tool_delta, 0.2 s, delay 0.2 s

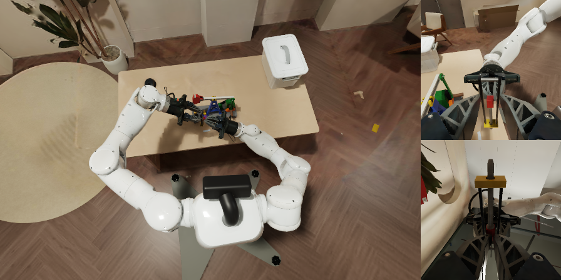R -23 1021 468, -88 -46 12, -12 -2 -99, 10. L -58 985 471, 86 50 -10, -11 0 -99, 24. Camera 1280, 0 94 33, 100 0 0

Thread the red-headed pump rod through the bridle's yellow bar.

R512500496500500500490 L500500500500500500476
